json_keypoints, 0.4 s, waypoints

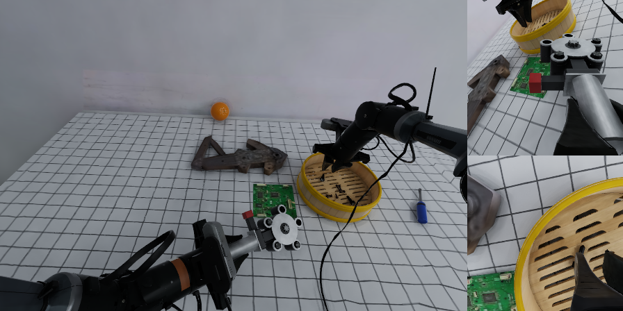R 470 -269 69, 24 2 -97, -19 -98 -7, 20. L 209 4 91, 55 -73 -41, -82 -36 -45, 29. Camera 23 30 512, 74 -2 -68, 1 -100 4
{"right": {"points": [441.2, -271.4, 185.5, 473.5, -249.6, 70.3, 465.9, -288.6, 67.7]}, "left": {"points": [143.9, 92.1, 139.8, 189.5, -4.5, 80.0, 229.5, 13.1, 102.0]}}

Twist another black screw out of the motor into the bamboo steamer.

{"right": {"points": [383.8, -246.6, 220.8, 420.0, -223.4, 107.1, 401.8, -257.6, 101.1]}, "left": {"points": [144.0, 92.0, 140.0, 201.4, 0.5, 86.8, 217.7, 7.7, 95.8]}}
